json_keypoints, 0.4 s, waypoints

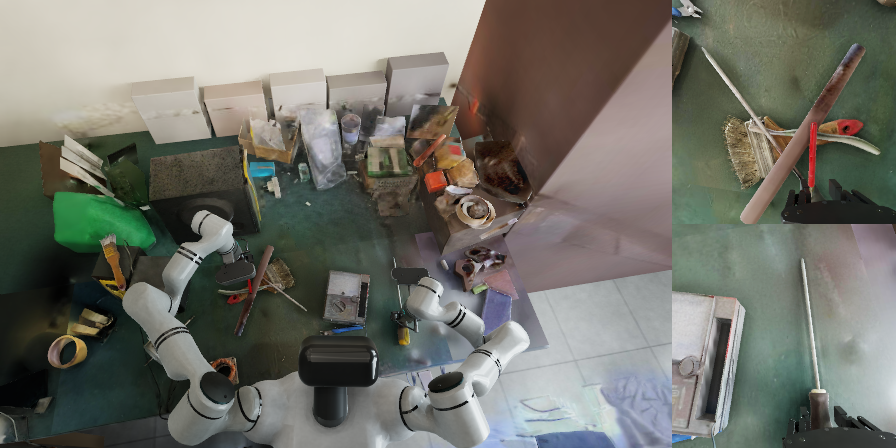R 280 -218 33, 13 0 -99, 0 -100 0, 35. L 422 266 90, 12 -5 -99, -27 96 -8, 29. Camera -98 2 1243, 51 -1 -86, 0 -100 1
{"right": {"points": [264.1, -217.8, 151.5, 280.1, -190.0, 32.6, 279.8, -245.3, 32.5]}, "left": {"points": [407.6, 272.5, 208.9, 415.1, 289.8, 87.8, 428.5, 242.4, 92.0]}}

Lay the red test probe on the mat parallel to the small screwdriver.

{"right": {"points": [265.2, -253.2, 214.1, 281.4, -225.2, 95.1, 281.2, -281.3, 95.1]}, "left": {"points": [409.9, 270.1, 172.4, 417.4, 287.3, 51.4, 430.6, 240.5, 55.4]}}
